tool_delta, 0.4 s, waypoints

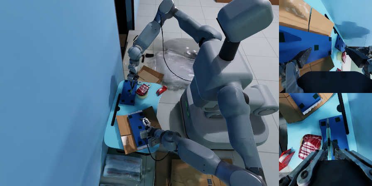R -57 991 714, -9 94 -34, -96 1 27, 12. L 4 984 384, -55 62 55, -20 -74 64, 101. Camera 1082, 0 83 55, 100 0 0

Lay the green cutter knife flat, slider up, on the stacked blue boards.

R470565542505499484488 L500500500500500500501
